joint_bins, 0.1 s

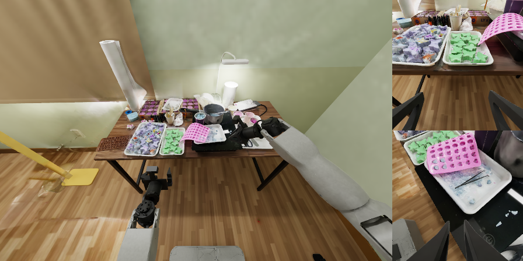R joints -26 -42 31 104 -23 -54 41, 604 -124 152, 35 61 -71, 84 -54 -5, 20. L joints -30 3 3 -127 4 26 -1, 455 248 74, 95 2 -32, 1 -100 0, 89. Torso joints -345. Camera 158 62 670, 69 0 -72, 0 -100 -1

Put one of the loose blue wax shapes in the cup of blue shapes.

117 130 141 120 131 128 135 59 128 128 128 128 128 128 128 252 128
